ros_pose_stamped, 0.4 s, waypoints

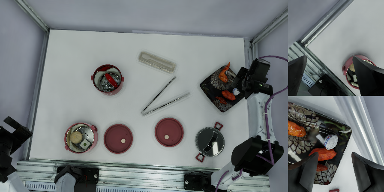R 459 -464 105, 37 -38 -85, -48 -86 18, 66. L 170 488 256, 44 46 -77, 72 -69 0, 89. Camera 197 -1 1009, 21 1 -98, 6 -100 0
right_pose: {position: {x: 0.4589, y: -0.4644, z: 0.1054}, orientation: {x: 0.936, y: -0.217, z: 0.235, w: 0.149}}
right_gripper: {position: 0.0660}
left_pose: {position: {x: 0.1702, y: 0.4883, z: 0.2564}, orientation: {x: -0.865, y: -0.371, z: -0.311, w: 0.131}}
left_gripper: {position: 0.0894}

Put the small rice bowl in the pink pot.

right_pose: {position: {x: 0.4646, y: -0.4644, z: 0.0406}, orientation: {x: 0.934, y: -0.223, z: 0.235, w: 0.148}}
right_gripper: {position: 0.0667}
left_pose: {position: {x: 0.1702, y: 0.4883, z: 0.2564}, orientation: {x: -0.865, y: -0.371, z: -0.310, w: 0.132}}
left_gripper: {position: 0.0904}
